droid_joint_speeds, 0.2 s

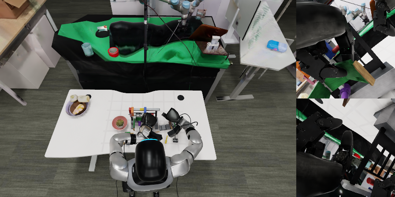R joints -47 -51 66 41 -49 -20 -47, 391 -163 115, 53 7 -85, 37 88 30, 17, tips -8 75 126, 1 101 124, -44 50 62. L joints -62 18 -91 3 56 60 -20, 346 -13 140, 40 28 -87, -65 76 -6, 5, tips -13 -82 123, -10 -95 122, -52 -47 58. Camera -146 11 1138, 57 -3 -82, -7 -100 -1

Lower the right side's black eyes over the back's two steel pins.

[0.00, 0.00, 0.00, 0.00, 0.00, 0.00, 0.00, 0.78, 0.000, 0.000, 0.000, 0.000, 0.000, 0.000, 0.000, 0.000, 0.000, -0.03, 0.10, 0.03, -0.15, 0.00, -0.03, -0.03, 1.00, 0.000, 0.000, 0.000, 0.000, 0.000, 0.000, 0.000, 0.000, 0.000]
